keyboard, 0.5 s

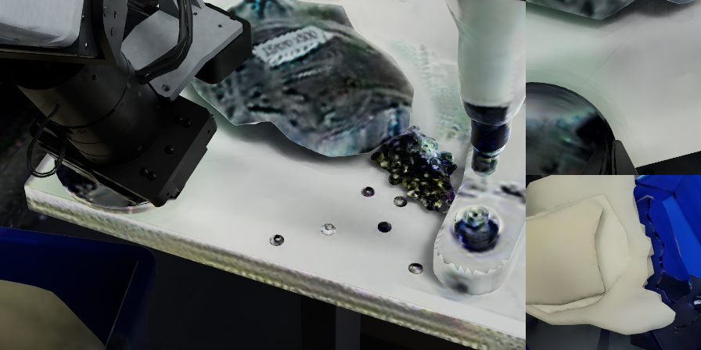R 373 432 160, 32 88 34, 74 0 -68, 98. L -84 722 711, 26 91 34, 80 0 -60, 4. Camera 751, -2 71 70, 100 3 0

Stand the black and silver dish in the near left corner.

L> f12 w2 x4
